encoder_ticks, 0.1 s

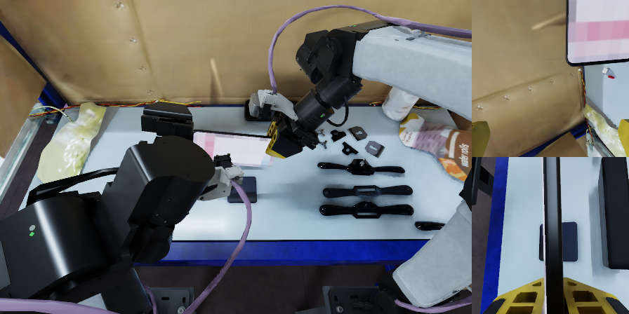R joints 19 102 80 -68 -39 -68, 272 -27 133, -21 60 -77, 97 3 -24, 8. L joints -55 38 40 -40 -49 68, 216 141 232, 92 2 -40, -40 15 -90, 94. Camera -20 46 562, 54 -1 -84, -1 -100 0
2265,3209,2958,1274,1601,1273,8,1424,2481,2500,1594,1486,2824,94

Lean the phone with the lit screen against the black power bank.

2257,3220,2938,1273,1659,1264,0,1491,2498,2555,1499,1547,2816,94
